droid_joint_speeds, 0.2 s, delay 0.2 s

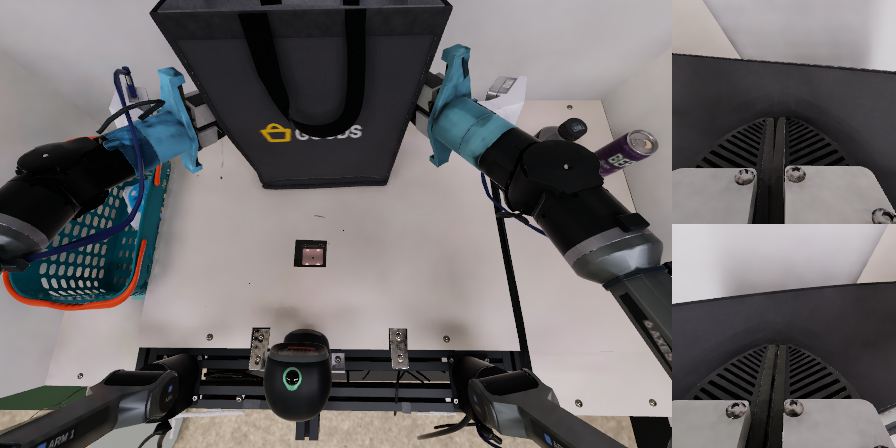R joints 9 86 -61 79 16 5, 457 -131 239, 82 43 -38, -33 -19 -93, 0. L joints -2 89 -59 -85 33 13, 447 150 210, 73 -55 -40, 29 -27 92, 0. Camera 140 -26 583, 28 1 -96, 1 -100 -1

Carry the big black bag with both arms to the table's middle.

[-0.25, -0.07, -0.03, -0.27, 0.05, 0.30, 1.00, 0.27, -0.01, -0.08, 0.12, 0.05, -0.15, 1.00]
